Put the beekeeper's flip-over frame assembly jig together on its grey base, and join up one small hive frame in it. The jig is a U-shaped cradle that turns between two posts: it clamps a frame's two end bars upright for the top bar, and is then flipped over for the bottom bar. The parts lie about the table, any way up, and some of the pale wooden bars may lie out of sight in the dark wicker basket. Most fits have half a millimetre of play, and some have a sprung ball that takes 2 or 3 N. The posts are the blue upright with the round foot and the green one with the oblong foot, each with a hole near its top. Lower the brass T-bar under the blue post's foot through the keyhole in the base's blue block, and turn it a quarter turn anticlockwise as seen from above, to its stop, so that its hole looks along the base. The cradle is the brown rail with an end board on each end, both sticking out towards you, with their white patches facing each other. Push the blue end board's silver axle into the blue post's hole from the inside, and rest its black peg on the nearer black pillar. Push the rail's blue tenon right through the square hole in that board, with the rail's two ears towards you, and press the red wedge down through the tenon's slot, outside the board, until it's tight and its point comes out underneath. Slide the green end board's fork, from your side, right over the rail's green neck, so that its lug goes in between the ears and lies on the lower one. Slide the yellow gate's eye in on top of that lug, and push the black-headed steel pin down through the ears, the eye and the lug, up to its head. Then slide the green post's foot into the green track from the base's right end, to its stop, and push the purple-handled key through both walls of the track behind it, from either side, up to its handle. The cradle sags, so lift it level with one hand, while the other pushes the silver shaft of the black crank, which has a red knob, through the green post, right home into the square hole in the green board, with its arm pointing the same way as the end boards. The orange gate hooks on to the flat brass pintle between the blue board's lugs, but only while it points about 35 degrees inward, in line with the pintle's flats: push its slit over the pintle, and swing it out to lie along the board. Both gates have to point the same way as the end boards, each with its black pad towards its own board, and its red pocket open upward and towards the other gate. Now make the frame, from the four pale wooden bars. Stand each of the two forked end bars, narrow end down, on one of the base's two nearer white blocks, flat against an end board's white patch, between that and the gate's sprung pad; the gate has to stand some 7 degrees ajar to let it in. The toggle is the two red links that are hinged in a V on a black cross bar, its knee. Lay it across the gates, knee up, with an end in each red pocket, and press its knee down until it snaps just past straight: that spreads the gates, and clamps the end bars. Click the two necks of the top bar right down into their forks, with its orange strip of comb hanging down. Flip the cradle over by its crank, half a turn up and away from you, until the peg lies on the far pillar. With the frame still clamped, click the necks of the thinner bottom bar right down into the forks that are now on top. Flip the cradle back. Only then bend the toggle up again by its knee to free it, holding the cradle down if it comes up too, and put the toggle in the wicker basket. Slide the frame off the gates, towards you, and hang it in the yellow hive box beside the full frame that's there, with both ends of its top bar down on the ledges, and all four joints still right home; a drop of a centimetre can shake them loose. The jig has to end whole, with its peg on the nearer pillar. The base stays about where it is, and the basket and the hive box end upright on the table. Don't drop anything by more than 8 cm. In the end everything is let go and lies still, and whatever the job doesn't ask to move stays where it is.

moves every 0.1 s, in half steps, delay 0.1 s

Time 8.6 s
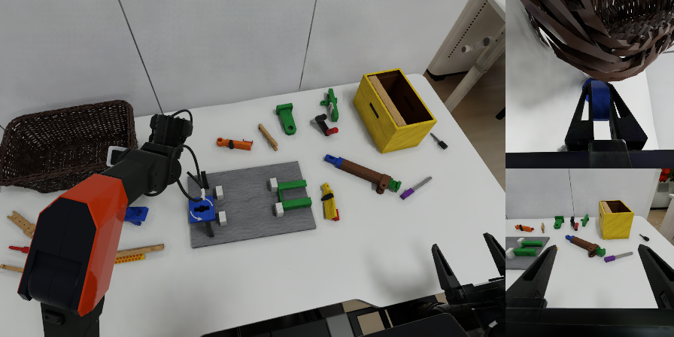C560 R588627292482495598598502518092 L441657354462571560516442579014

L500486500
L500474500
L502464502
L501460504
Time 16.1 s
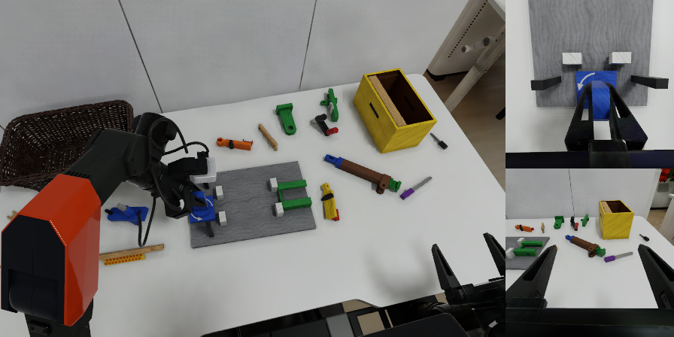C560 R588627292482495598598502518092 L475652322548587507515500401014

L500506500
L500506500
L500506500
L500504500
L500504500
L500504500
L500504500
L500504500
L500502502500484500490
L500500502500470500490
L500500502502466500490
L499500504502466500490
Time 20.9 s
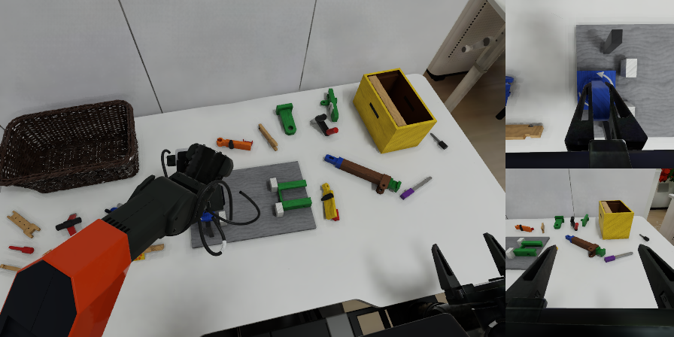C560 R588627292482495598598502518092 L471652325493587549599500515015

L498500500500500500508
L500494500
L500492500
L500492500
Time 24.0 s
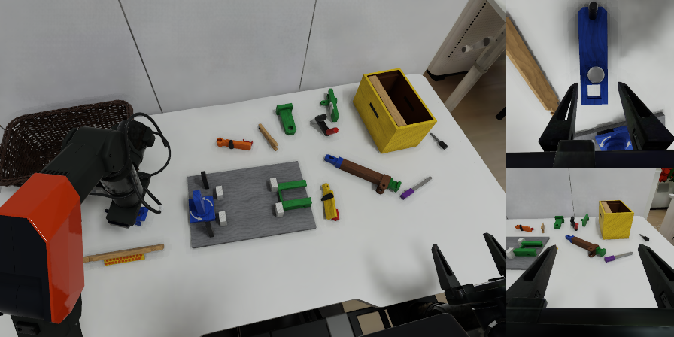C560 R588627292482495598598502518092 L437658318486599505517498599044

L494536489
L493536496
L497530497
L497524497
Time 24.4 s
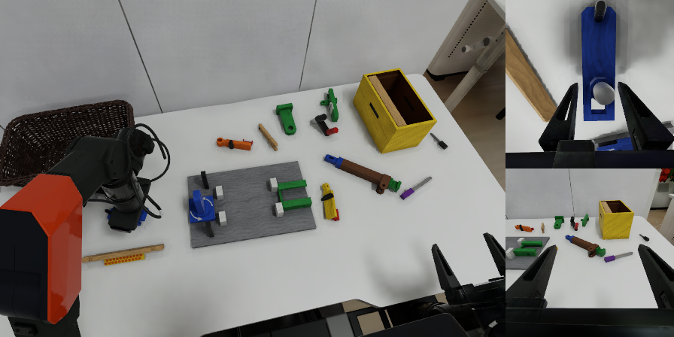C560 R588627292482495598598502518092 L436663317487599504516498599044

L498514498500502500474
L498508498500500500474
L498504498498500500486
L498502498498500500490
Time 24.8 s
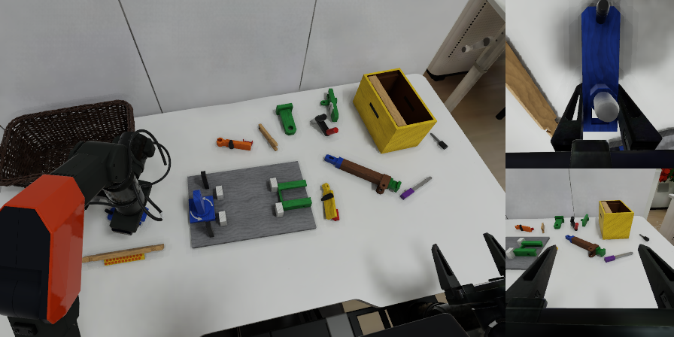C560 R588627292482495598598502518092 L436665317487599504516498599030

L500502500500500500490
L500504500500500500490
L500490500
L500476500
L500466502
L501464504
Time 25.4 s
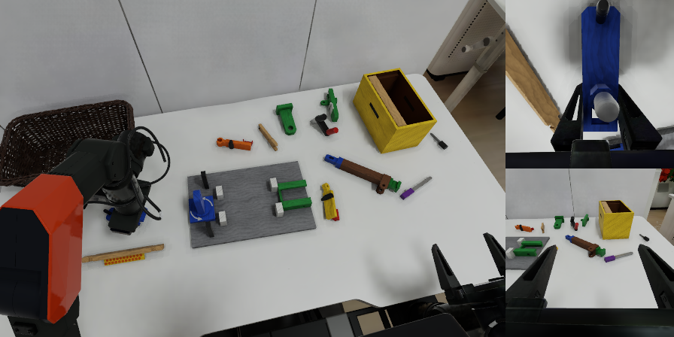C560 R588627292482495598598502518092 L436663317487599502516500599030

L501476504
L501488504
L500494502
L500494502
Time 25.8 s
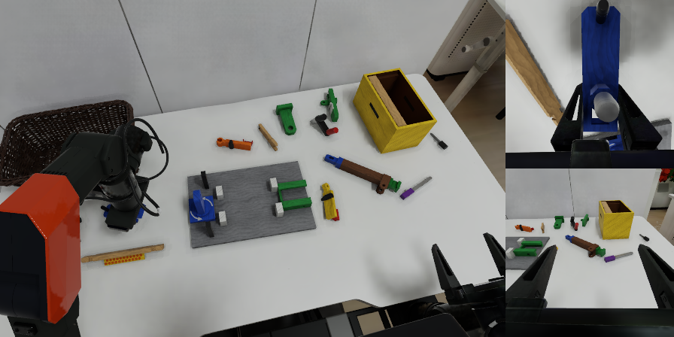C560 R588627292482495598598502518092 L436660317487599503516499599030

L500494502
L500494502
L500494502
L500496502
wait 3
L501470504508500500490
L502438511515500499490
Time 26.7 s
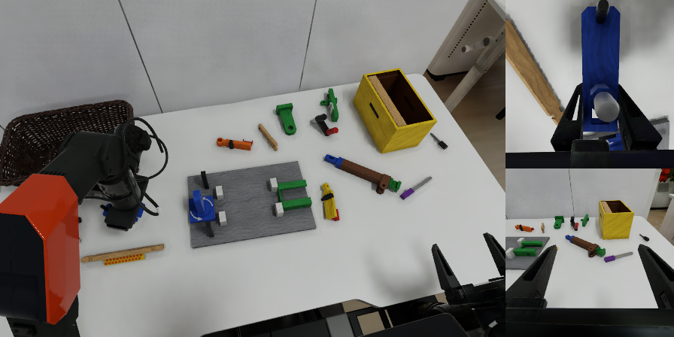C560 R588627292482495598598502518092 L436659317487599504516498599030

L505398513527502498490
L507380516533504497490
L533396534537524492490
L559420558540542486490
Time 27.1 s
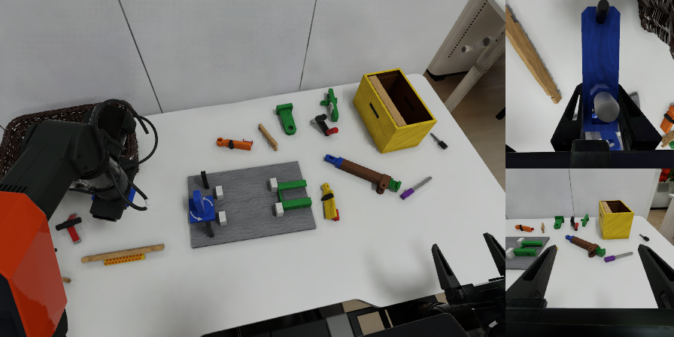C560 R588627292482495598598502518092 L437641320490597521520481596030

L579464571536552487490
L584494574531556490490
L589512571528560492490
L590522567526560493490
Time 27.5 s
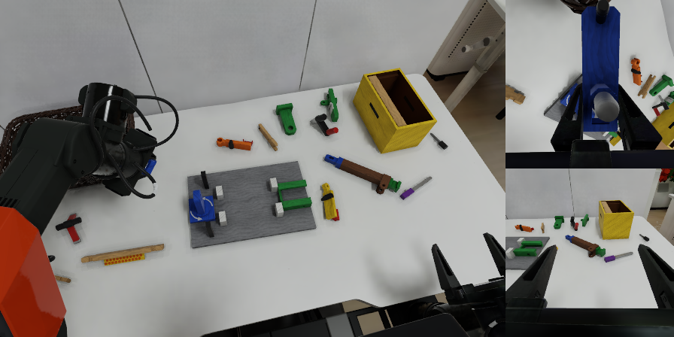C560 R588627292482495598598502518092 L452632334511588545550455574030

L589524559527558498490
L591518553531558499490
L591512543533556499490
L588510538535554500490
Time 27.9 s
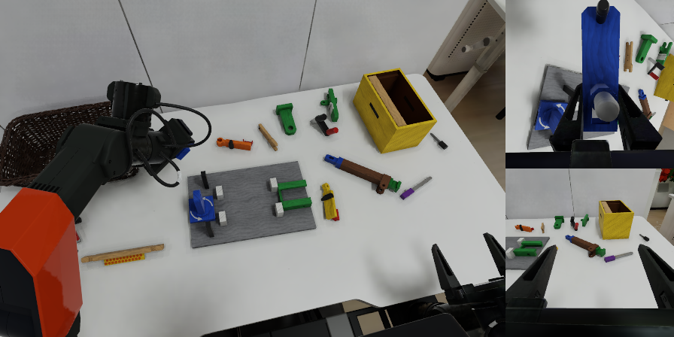C560 R588627292482495598598502518092 L469634346535576554573442535030

L586508527536554502490
L586508521538552502490
L583506512538552502490
L582504508540550503490
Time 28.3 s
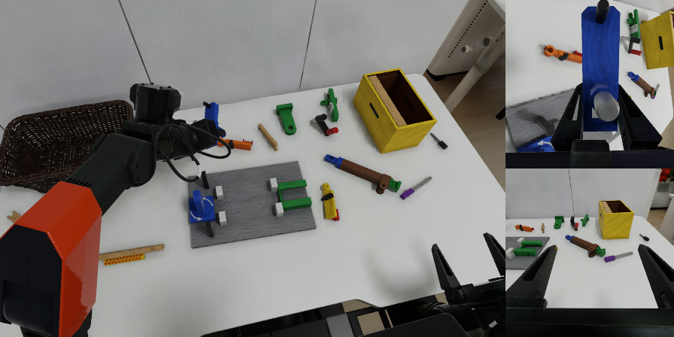C560 R588627292482495598598502518092 L485632352556561557579440487030

L578502501544548504490
L577502494544548504490
L573502485544546504490
L569502483547544502490
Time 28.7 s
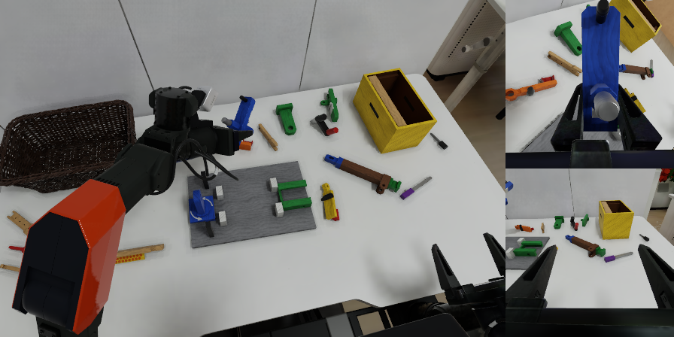C560 R588627292482495598598502518092 L500630352573544552568454442030

R488476499487490503460 L565502473549542503490
R476452499472482508460 L562502469551542503490
R461426508459474509460 L560502460551540501490
R453422518449472507467 L557502457551538501490
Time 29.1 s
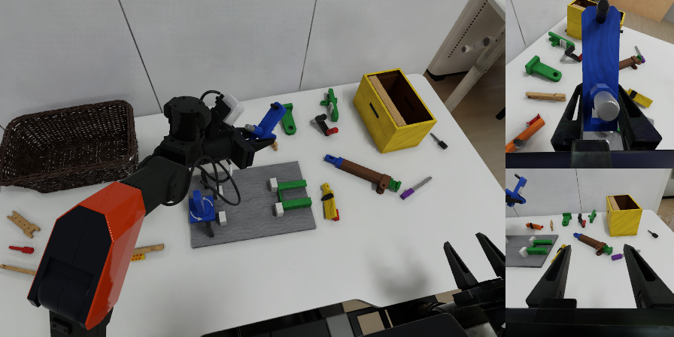C560 R586621291475505597597509524053 L512628347587528541546484413030

R440426532442470502480 L552504452553538501490
R430432540441470499493 L548504449553536499490
R414446549439470497500 L543508444554534498490
R421456560440484495500 L540510439554534498490
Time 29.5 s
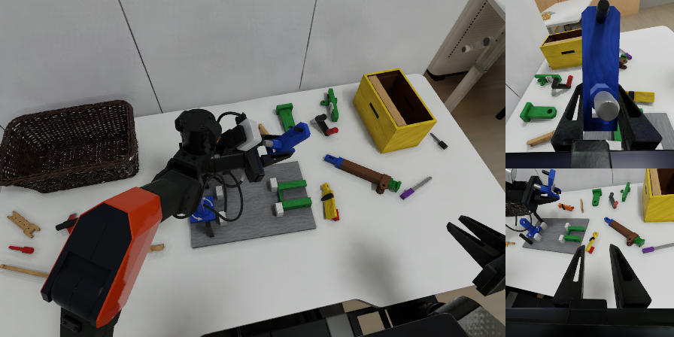C560 R574606294455536582589524539027 L521626338596514526522523405030

R409474562441486491500 L535512436552532497490
R389486555442480485500 L531512435552532495490
R379508547443480481500 L524512440548528494490
R372522543445482480500 L520516445542524495490
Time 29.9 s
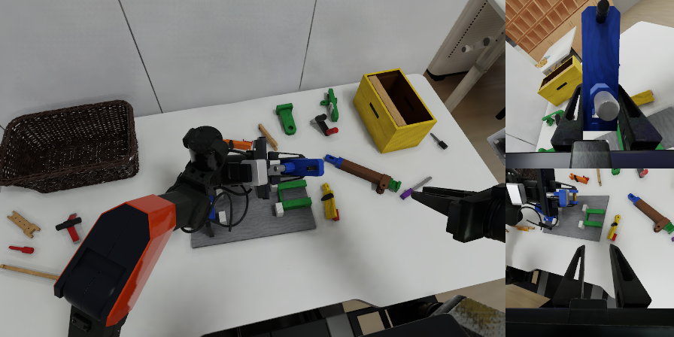C560 R558600302451565558587534535027 L527626326600504507503560420030

R380542533451486479500 L514516454531518497490
R392552527460490479500 L513514462525514497490
R416564520473492484500 L507510477513508499490
R432566522484494490500 L506508489
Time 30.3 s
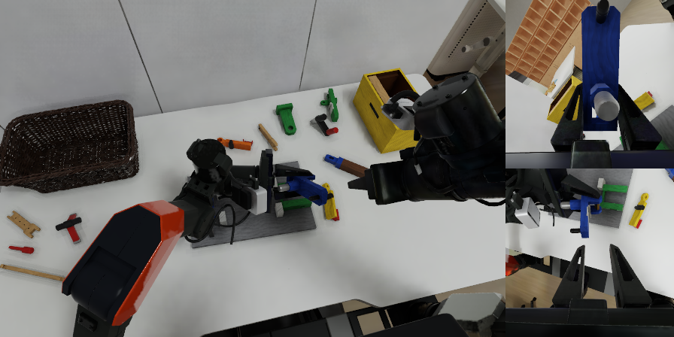C560 R538605307456583533589534531027 L529627319600501496497577436030

R461558512489496494500 L505508495
R478544507495498497500 L503508495
R491524502 L503508495
R496510499 L505508495
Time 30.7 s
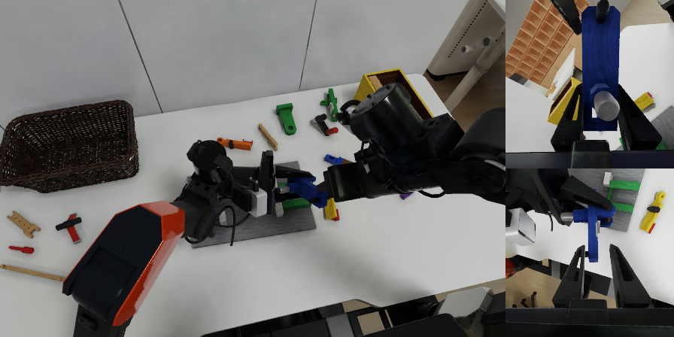C560 R531615310458587528589533531027 L529627318600501496497577437030

L505506497
L502504498
hold
hold
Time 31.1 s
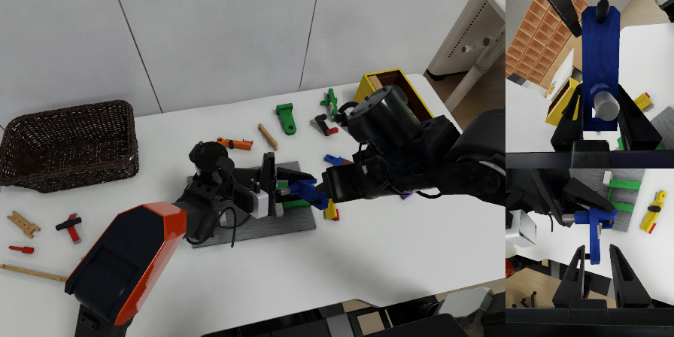C560 R530615310458587527589533531027 L529628318600501495496577436030

hold
R495512497502498500500
R489522495
R493520494
R494514499
R493512503
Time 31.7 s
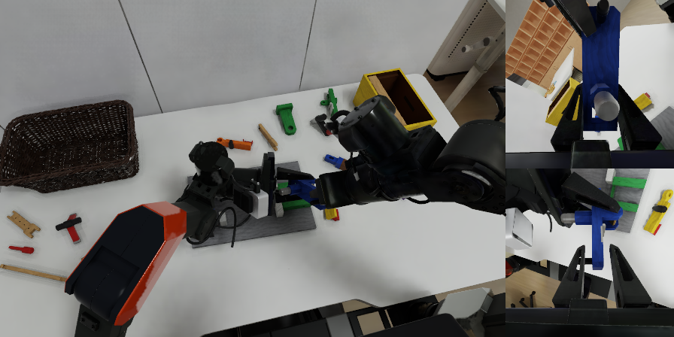C560 R528619310458587527589533532027 L529628318600501495496577436030

R495514503
R495514505
R497512503
R495510503
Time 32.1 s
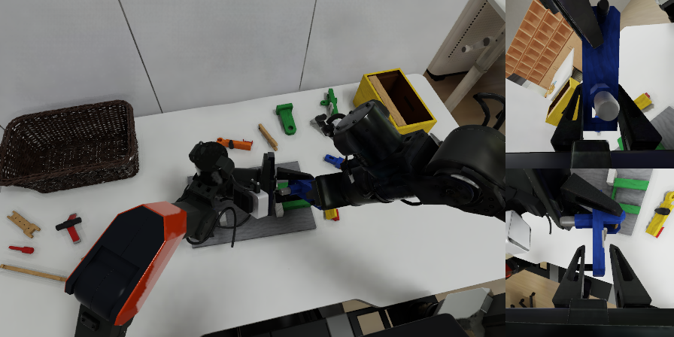C560 R527621310457586527589534532027 L529628318600501495496577436030

R495512503
R495510503
R500508502500500500473
R500504502500500500473
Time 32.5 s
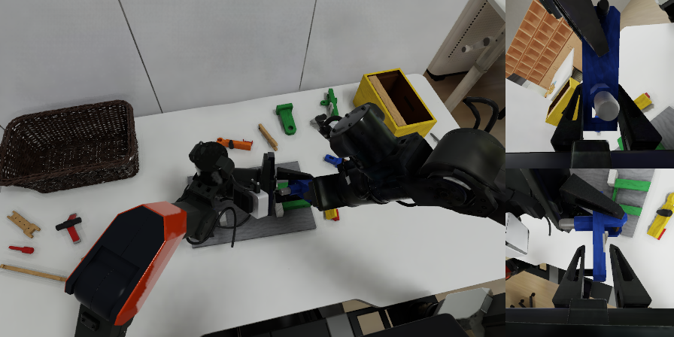C560 R526623311457586528588534532020 L529628318600501495496577436030

R500502500500500500487
R500500500500500500489
R500500500500500500489
R500500500500500500489
hold
R500500500
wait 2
L500500500500500500514
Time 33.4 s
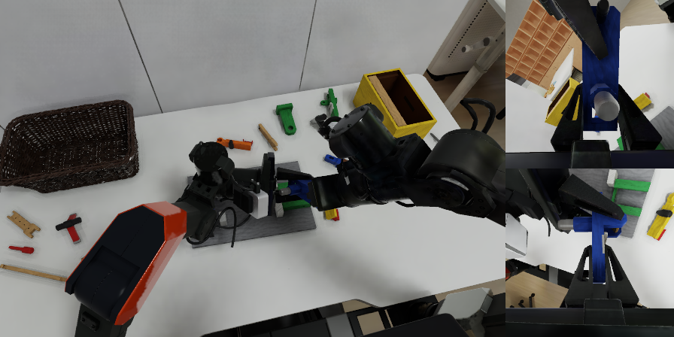C560 R526623311457586528589533532012 L529628318600501495496577436030

L500500500500500500511
L500500500500500500507
hold
hold
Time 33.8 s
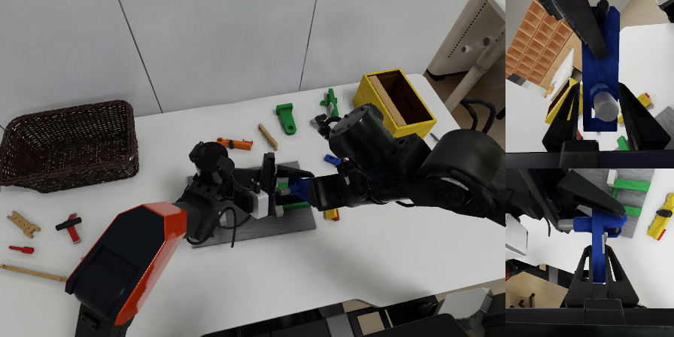C560 R526623311457586528589533532012 L529628318600501495496577436040

hold
L481500502
L462500506
L441500509
L430498511
L409494515494494501500
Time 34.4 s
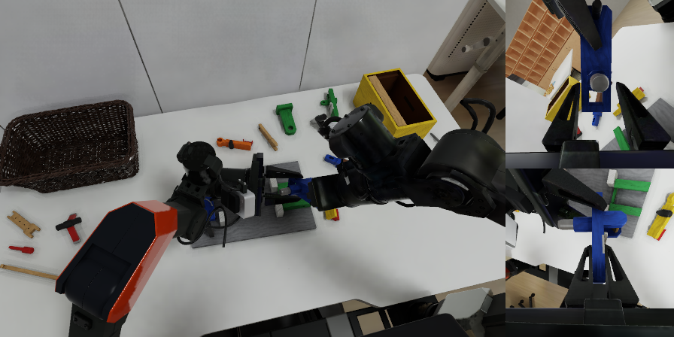C560 R526623311457586528589533532012 L522628318600501494495577436040

L391492519487490501500
L390478533467480503511
L399466541450474505511
R480518516510506492490 L404460534446472502506
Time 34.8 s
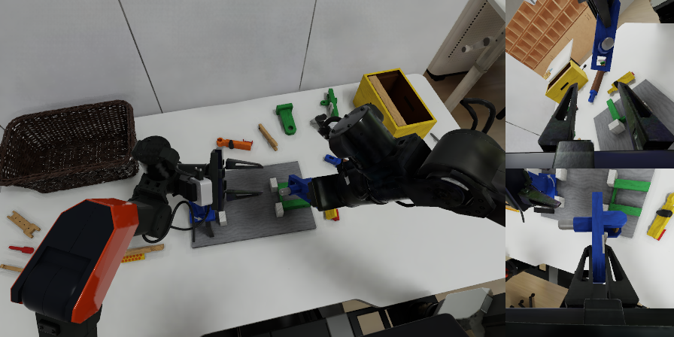C560 R526623311457586528589533532012 L504627322600503502500563423047

R458536532518512485490 L403458530445470500500
R431560534525512481490 L403462520445470498500
R417572535530514476490 L403468513444470496500
R403580520538516478490 L403468503446470494500
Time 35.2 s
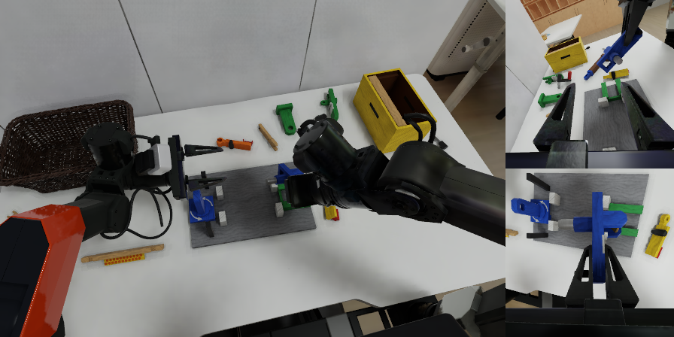C560 R519629318469583546594521526012 L486620327598507518516526405050

R394582509543516481490 L405470495444470492500
R397578485544510487490 L409472486445470488500
R403576475543508491490 L412472481447468488500
R417560467534504495490 L418478474450470487500
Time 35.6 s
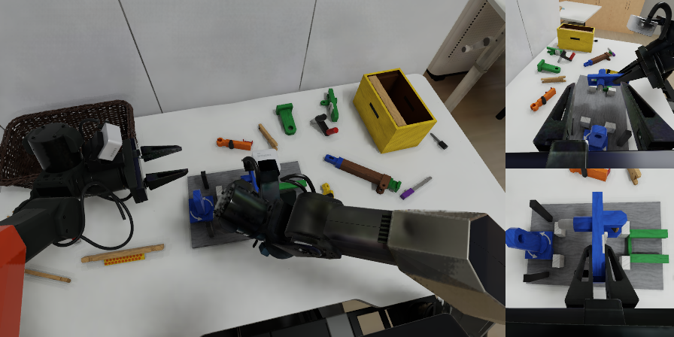C560 R501640321484565574598505516012 L468615325593512534535485408050

R428548466524502495490 L423478469450470485500
R448528476513500499490 L434484467456472484500
R464516486 L444486465462476486500
R484506497 L457492470470482489500
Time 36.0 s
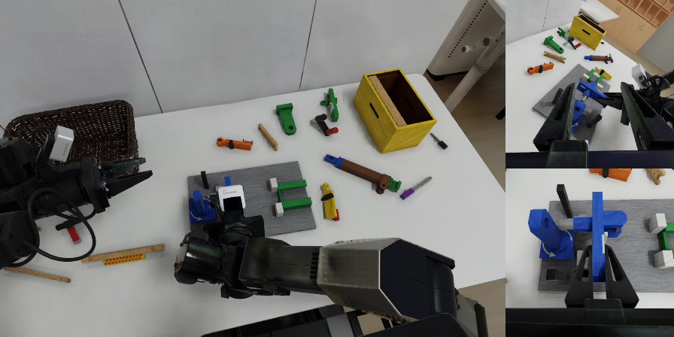C560 R489647316486554583599501516012 L455612319587516546547451427050

R494500501 L466492476474484490500
L480494487487490495500
L491494496
L496498499
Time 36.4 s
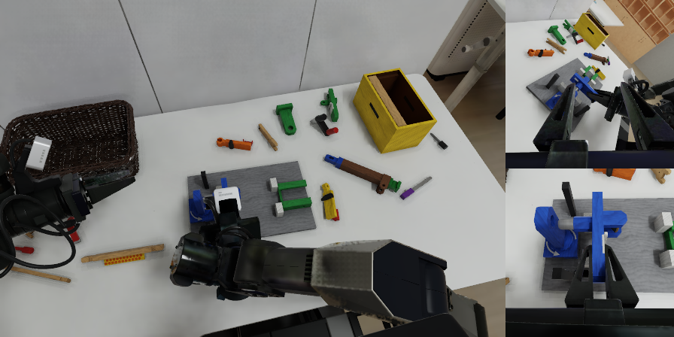C560 R488648316486554583599501516012 L450611315585518550549438439050

L496500499
L496498499
L496498499
hold
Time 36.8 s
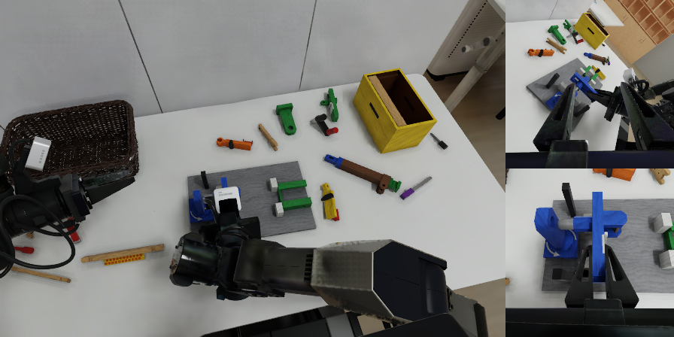C560 R488648316486554583599501516012 L450611315584518550550438439050

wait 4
R498500500
R494498501498500498490
R494498501
R494500501
